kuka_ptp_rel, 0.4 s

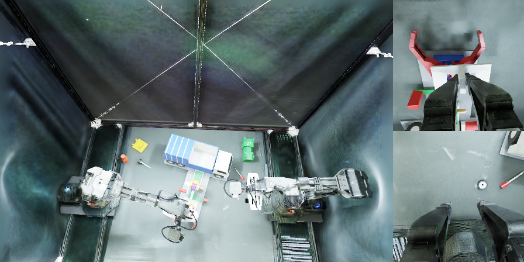R joints 0 -32 39 0 71 2, -6 -241 191, 0 17 -98, 100 0 0, 32. L joints -12 20 3 2 69 88, -74 48 89, 4 2 -100, 20 98 3, 8. Camera -218 11 1257, 44 -2 -90, 3 -100 3

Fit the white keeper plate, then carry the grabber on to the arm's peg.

R: GRIP(31.6)
L: PTP_REL {A1 0.81, A2 1.74, A3 -1.36, A4 -0.18, A5 -0.32, A6 3.09}
L: GRIP(0.0)
